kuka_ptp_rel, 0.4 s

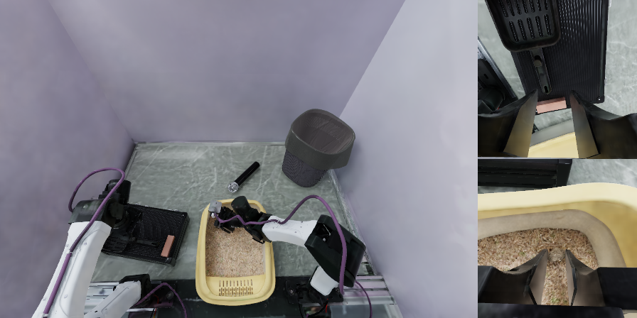R joints 49 99 47 19 -23 -20, 241 61 70, 21 84 -50, 98 -19 9, 27. L joints 5 63 63 -76 -19 -65, 189 346 182, 21 35 -91, 94 -33 9, 45. Camera -50 -2 858, 63 -4 -78, -3 -100 3

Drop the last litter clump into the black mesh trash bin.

R: PTP_REL {A1 -0.84, A2 -8.12, A3 6.25, A4 -14.93, A5 -0.67, A6 -0.49}
R: GRIP(0.0)
L: PTP_REL {A1 -11.48, A2 4.56, A3 2.42, A4 3.26, A5 -1.40, A6 0.21}
L: GRIP(45.5)
